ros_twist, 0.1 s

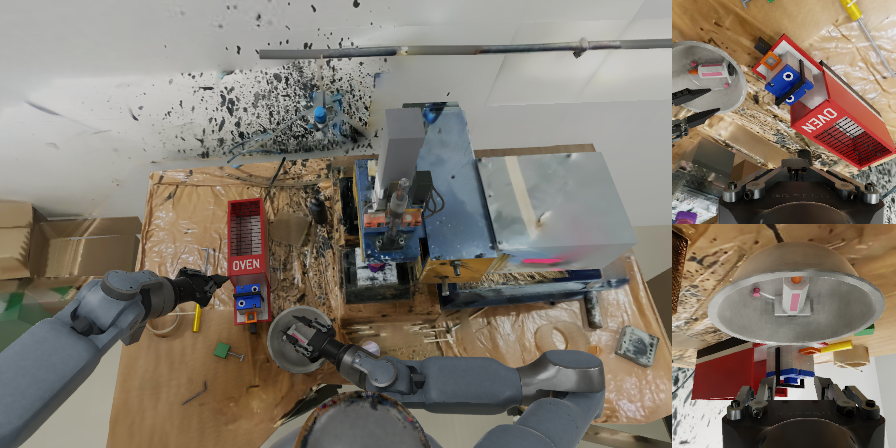R 350 113 113, 56 72 -40, -78 62 1, 42. L 420 241 254, 45 -45 -77, 71 70 0, 0. Camera 48 24 1187, 47 -3 -88, -5 -100 1

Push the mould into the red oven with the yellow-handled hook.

right_twist: {linear: {x: -0.012, y: -0.135, z: -0.007}, angular: {x: 0.05, y: -0.07, z: 0.27}}
right_gripper: {position: 0.042}
left_twist: {linear: {x: 0.000, y: 0.000, z: 0.000}, angular: {x: 0.00, y: 0.00, z: 0.00}}
left_gripper: {position: 0.000}
